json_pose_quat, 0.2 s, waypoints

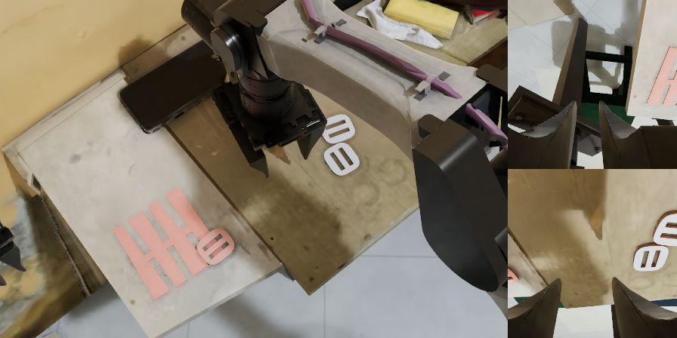R 316 35 57, 6 5 -100, 48 -88 -2, 51. L 158 333 106, 12 10 -99, 64 -77 0, 22. Camera 7 -3 708, 41 10 -91, 4 -99 -9
{"right": {"position": [0.316, 0.035, 0.057], "rotation": [0.017, -0.968, -0.247, -0.034], "gripper": 0.051}, "left": {"position": [0.158, 0.333, 0.106], "rotation": [0.027, -0.937, -0.339, -0.076], "gripper": 0.022}}

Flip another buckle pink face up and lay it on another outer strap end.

{"right": {"position": [0.349, 0.002, 0.060], "rotation": [0.012, -0.971, -0.235, -0.052], "gripper": 0.050}, "left": {"gripper": 0.021}}
